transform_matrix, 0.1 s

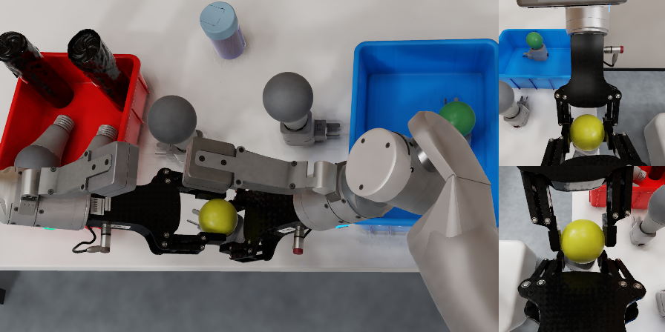R 510 -22 106, 2 74 -67, 100 -3 -1, 42. L 511 -12 147, 5 -82 -57, -100 -5 0, 42. Camera 290 -214 870, 35 21 -91, 4 -98 -21
right matrix: 0.026 0.999 0.021 0.510 0.671 -0.033 0.741 -0.022 0.741 -0.005 -0.672 0.106; gripper: 0.042
left matrix: 0.027 -0.999 0.046 0.511 -0.566 -0.054 -0.823 -0.012 0.824 -0.004 -0.566 0.147; gripper: 0.042

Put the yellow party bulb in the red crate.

right matrix: 0.026 0.999 0.021 0.509 0.672 -0.033 0.740 -0.022 0.740 -0.005 -0.672 0.106; gripper: 0.000
left matrix: 0.029 -0.998 0.047 0.510 -0.569 -0.055 -0.820 -0.013 0.822 -0.003 -0.570 0.146; gripper: 0.000
